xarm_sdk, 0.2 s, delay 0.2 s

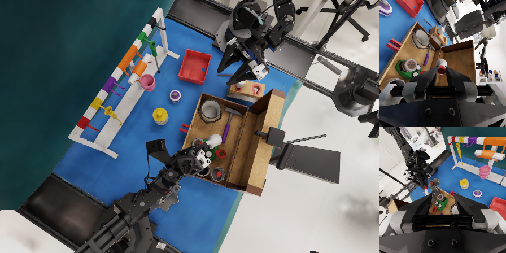R -59 -118 307, 41 82 -41, 74 -56 -38, 54. L -96 79 208, -17 -88 -44, -53 -29 80, 18. Camera -118 201 891, 12 -22 -97, -87 -49 0
right.set_servo_cartesian([-58.8, -117.7, 307.2, -137.3, -56.0, 15.5])
right.set_gripper_position(673)
left.set_servo_cartesian([-96.3, 79.5, 207.8, 118.6, -24.7, -23.7])
left.set_gripper_position(222)

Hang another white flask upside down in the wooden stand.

right.set_servo_cartesian([-58.3, -118.5, 309.3, -136.7, -56.1, 14.9])
right.set_gripper_position(685)
left.set_servo_cartesian([-70.6, 60.3, 214.1, 106.7, -13.6, -9.5])
left.set_gripper_position(40)
